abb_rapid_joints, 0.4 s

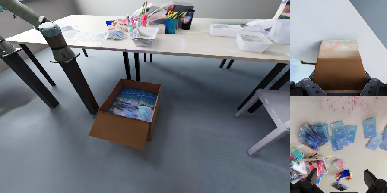R joints 44 -128 110 -95 -72 -40, 369 -368 426, 48 -3 -88, 3 100 -2, 88. L joints 115 -55 94 -143 -123 67, 637 581 73, 41 -41 -82, 71 70 0, 78. Camera -739 -1131 450, 68 15 -72, 20 -98 -2
T_ROB_R: MoveAbsJ [44.2,-127.8,110.4,-95.4,-71.5,-39.7], vmax, fine, tool0;
T_ROB_R: g_MoveTo 87.6;
T_ROB_L: MoveAbsJ [114.6,-54.9,94.3,-143.2,-123.4,66.6], vmax, fine, tool0;
T_ROB_L: g_MoveTo 78.4;

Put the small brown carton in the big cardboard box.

T_ROB_L: MoveAbsJ [114.6,-55.9,94.1,-141.7,-123.3,66.7], vmax, fine, tool0;
T_ROB_L: g_MoveTo 38.0;
